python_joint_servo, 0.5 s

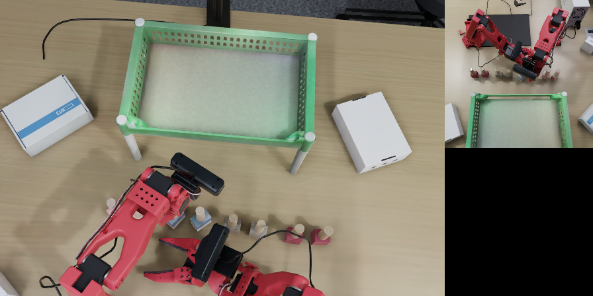R joints -67 29 36 -46 94, 122 102 36, 38 86 -34, 92 -39 4, 53. L joints 29 9 -1 82 1, 189 88 62, 0 1 -100, -87 50 1, 41. Camera 4 7 831, 36 1 -93, 6 -100 2
right.servo_j([-1.170, 0.504, 0.629, -0.796, 1.646])
right.gripper.move(0.053)
left.servo_j([0.501, 0.154, -0.015, 1.435, 0.026])
left.gripper.move(0.041)

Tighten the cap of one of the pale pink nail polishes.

right.gripper.move(0.054)
left.servo_j([0.503, 0.055, -0.010, 1.507, 0.029])
left.gripper.move(0.042)
